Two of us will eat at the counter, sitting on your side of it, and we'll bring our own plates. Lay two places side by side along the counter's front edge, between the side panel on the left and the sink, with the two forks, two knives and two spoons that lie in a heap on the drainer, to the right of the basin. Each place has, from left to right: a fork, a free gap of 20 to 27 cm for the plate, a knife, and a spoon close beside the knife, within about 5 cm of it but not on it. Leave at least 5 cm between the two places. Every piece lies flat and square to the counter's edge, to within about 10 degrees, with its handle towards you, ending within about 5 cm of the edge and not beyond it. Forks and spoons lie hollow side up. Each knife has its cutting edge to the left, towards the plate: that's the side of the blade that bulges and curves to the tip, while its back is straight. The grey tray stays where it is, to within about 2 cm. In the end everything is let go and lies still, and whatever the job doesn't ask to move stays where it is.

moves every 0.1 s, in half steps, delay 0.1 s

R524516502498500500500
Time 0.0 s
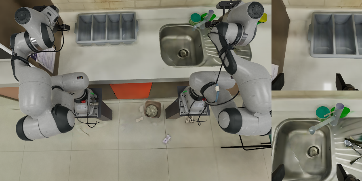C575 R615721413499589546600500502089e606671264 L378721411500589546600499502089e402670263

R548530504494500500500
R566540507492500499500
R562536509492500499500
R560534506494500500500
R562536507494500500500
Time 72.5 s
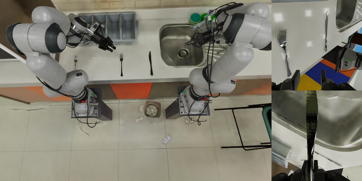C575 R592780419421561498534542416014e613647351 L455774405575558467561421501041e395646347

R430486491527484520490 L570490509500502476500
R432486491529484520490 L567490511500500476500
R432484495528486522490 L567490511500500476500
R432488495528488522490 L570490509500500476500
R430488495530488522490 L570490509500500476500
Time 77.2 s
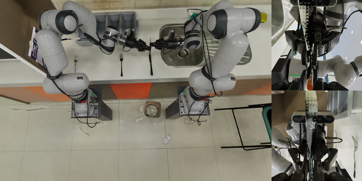C575 R520768411400500500500600500014e603656370 L522767402593500464500400500016e398672387

R502500500500500500518
R532500500500498500518
R560500499500498500510
R582498502494500496500 L470504494501500512490
R578500500491500489500 L443510486500500524490
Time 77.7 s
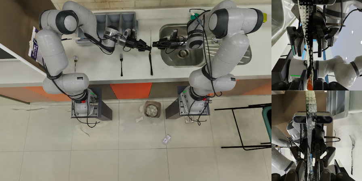C575 R530769412400501500501600499032e605655369 L521768402593502464502400501016e398670384

R566502497489498483500 L426508476500500530490
R568504499488500479500 L430506477500500530490
R572508501488502479500 L436512477500500528490
R572508501488502479500 L433510479500500528490
R570512505486502479500 L431510479498500528490
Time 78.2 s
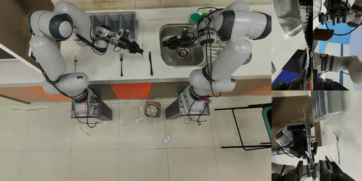C575 R548770413402518500518598488032e609651361 L504771397590526464528404501016e398656368

R570514507486502479500 L431510479500500530490
R570514507486502479500 L433510479500500528490
R570514507486502479500 L432510477500500528490
R570514507488504479500 L432510477500500528490
R570514507488504479500 L431510481500500530490
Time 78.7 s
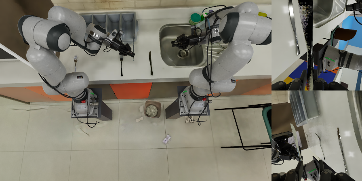C575 R565775416407537500536590475032e610648355 L487775392580548465551414501016e401648350

R570514505488506479500 L431510481500500530490
R568514505488504479500 L431510479500500528490
R570514505488506479500 L429512479500498528490
R570514505488506479500 L429510479500498530490
R570512505488508479500 L431510479500500530490
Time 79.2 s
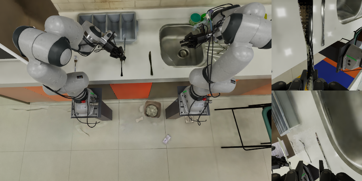C575 R583779418416554500550579464032e612647351 L470778387566567466572431501016e404644333

R570512505488506479500 L431510481498500528490
R572512505490508479500 L431510481498500528490
R572514503490508479500 L429510481500500528490
R570514501490508479500 L431508479500500530490
R568512503490508479500 L430508477500498530490
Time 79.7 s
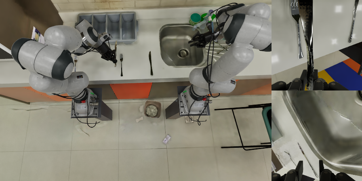C575 R602783419427569500560564452032e613647350 L453780382546582466587451502016e407644319

R570512503490510479500 L431510479500500528490
R572514501490510479500 L431512479500500528490
R572514501492510479500 L433522479500500530490
R570514503492510479500 L435528481500498530490
R570514501492510479500 L443540486502498530490
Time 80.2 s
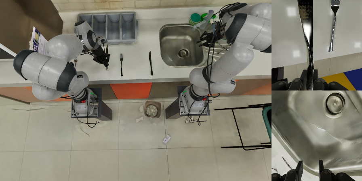C575 R620787421441581500566548442032e614647350 L436785377524591466597475502016e410645312

R570514501492512477500 L451548488502500528490
R572514501492512477500 L465558491500500528490
R570516499492512479500 L474564494500500530490
R572514501492512479500 L486568501500500520490
R574514502494512479500 L494568502501500510490
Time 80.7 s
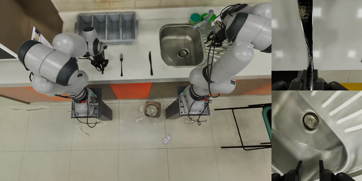C575 R638790422458591500566531432032e616648351 L428800375502594467600499502016e409645324

R572514501494512479500 L494570502
R570514501496512480500 L494572502
R572514501496512478500 L498542504
R570512501496514478500 L496514502
R572514499496514478500 L494494504
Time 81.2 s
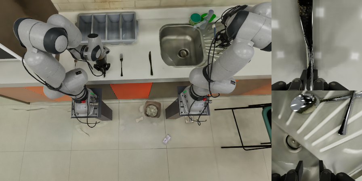C575 R656794423476597500562516423032e618649354 L427812375503594466600498503016e398647349

R572514501496512480500 L498494498
R566514501497512482500
R556510500497510484500 L496500498
R544508499499508486500
R524504500499506492500
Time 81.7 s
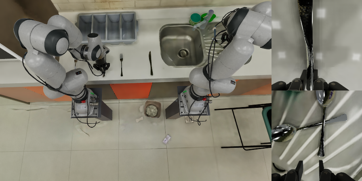C575 R672797423491600500556505417032e620651358 L427812375501594467600499502016e399646348

R520502500498504494500
R522502500499504492500
R526504500499504492500
R518504499498504494500
R518502499500504496500
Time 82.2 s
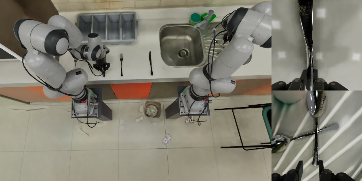C575 R676798423496600500553502415032e620652359 L427812375501594467600500502016e399646348

R516500499500504494500
R516502497500504494500
R516504497
R510502499
R506500498
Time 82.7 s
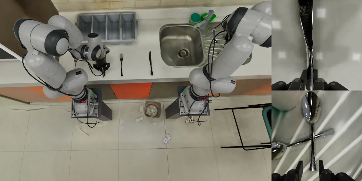C575 R680799423499600500551500414032e621653360 L427812375501594467600500502016e399646347

hold
hold
hold
R502522502 L500500500500500500516
R502544504 L500498500500500500516
R503562508 L500470502500500500516
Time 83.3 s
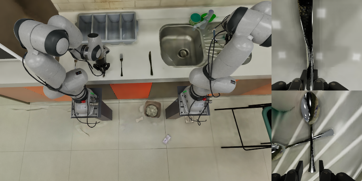C575 R680802423499600500551500414032e622654363 L427812375501594467600500503023e402646342

R503562508 L500442502500500500508
R504554506 L499422508
R504554504 L503426508
R502534504 L502462506
R502516504 L497470512
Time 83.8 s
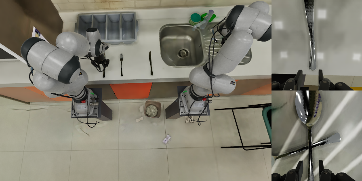C575 R680816424500600500551500414032e625661372 L427797376501595467600500502032e414645319

R500502504 L499468516
R500506502 L500456520
R500506500 L499474510
R502506502 L498484506
R502504502 L495484510
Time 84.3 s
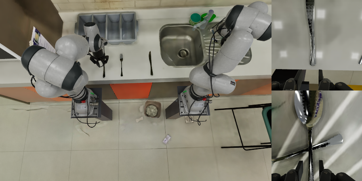C575 R680817424499600500551500414032e626662373 L428790379501594467600500503032e415646313

R500504502 L497478512
R502504502 L497482508
R502504502 L498486506
R502504502 L497486508
L497486508
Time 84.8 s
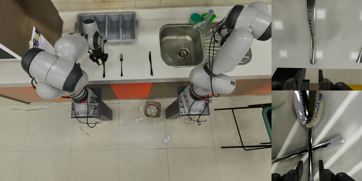C575 R680818424499600500551500414032e626663374 L428786381501594467600500503032e415647311

R500502502 L497486508
L496492504
L496496502
hold
hold
